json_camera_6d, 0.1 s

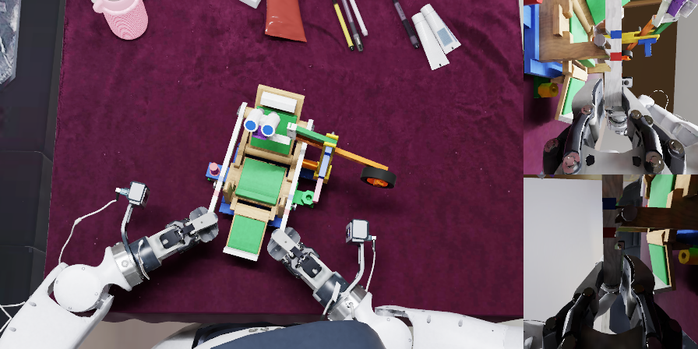R 26 104 1188, -70 -70 14, 1 20 98, 20. L -85 75 1197, 87 -47 14, 6 -19 -98, 20. Camera 1326, 0 -24 -97
{"right": {"position": [0.026, 0.104, 1.188], "rotation": [0.710, -0.692, 0.134, 0.006, 0.196, 0.981], "gripper": 0.020}, "left": {"position": [-0.085, 0.075, 1.197], "rotation": [-0.490, -0.861, 0.137, 0.055, -0.188, -0.981], "gripper": 0.020}}

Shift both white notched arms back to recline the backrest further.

{"right": {"position": [0.027, 0.098, 1.186], "rotation": [0.709, -0.686, 0.165, -0.006, 0.228, 0.974], "gripper": 0.000}, "left": {"position": [-0.083, 0.068, 1.194], "rotation": [-0.482, -0.862, 0.159, 0.058, -0.212, -0.975], "gripper": 0.000}}
